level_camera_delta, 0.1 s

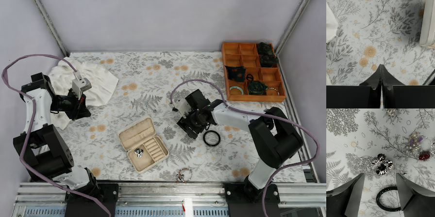R 110 936 441, -33 92 22, 59 2 81, 55. L -313 804 459, 62 70 35, 63 -18 -76, 0. Camera 971, -2 86 51, 100 2 0

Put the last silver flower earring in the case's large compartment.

R494512508502499502501 L500500500
